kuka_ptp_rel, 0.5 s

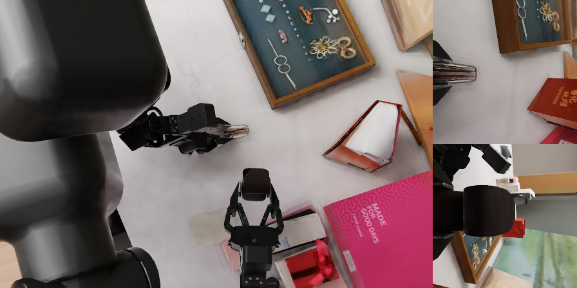R joints 35 -34 7 -104 -16 -20 51, 257 -133 177, 34 92 -21, 94 -35 1, 49. L joints 16 24 -58 -100 30 7 50, 249 20 22, 75 -11 -65, -15 -99 0, 21. Camera 155 -214 1190, 6 18 -98, 95 -31 0

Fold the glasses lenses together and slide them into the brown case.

R: GRIP(4.5)
L: PTP_REL {A1 1.28, A2 5.85, A3 1.14, A4 -13.48, A5 2.70, A6 6.81, A7 4.20}
L: GRIP(0.0)
